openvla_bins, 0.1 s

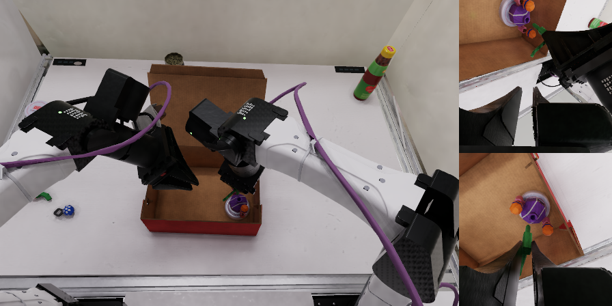R 23 69 620, 13 23 96, 84 48 -23, 11. L -79 53 551, 60 28 75, 75 -53 -40, 17. Camera 702, 4 -51 -86

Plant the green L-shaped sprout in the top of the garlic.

129 128 128 128 128 127 0 120 125 125 140 124 135 47
